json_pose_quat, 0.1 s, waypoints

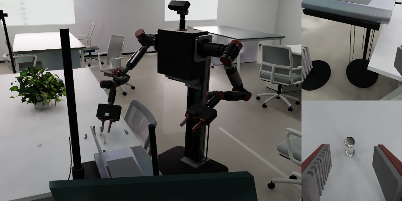R 614 -102 82, 49 29 -82, 52 -85 1, 35. L 443 400 220, 93 -1 -36, -1 -100 1, 70. Base. Camera 1539 1265 868, -65 -68 -34, -72 69 0
{"right": {"position": [0.614, -0.102, 0.082], "rotation": [0.078, -0.918, -0.260, -0.289], "gripper": 0.035}, "left": {"position": [0.443, 0.400, 0.220], "rotation": [0.007, 0.825, 0.000, 0.565], "gripper": 0.070}, "base": [0.000, 0.000, 0.000]}

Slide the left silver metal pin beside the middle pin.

{"right": {"position": [0.628, -0.093, 0.056], "rotation": [0.081, -0.917, -0.260, -0.291], "gripper": 0.029}, "base": [0.000, 0.000, -0.001]}
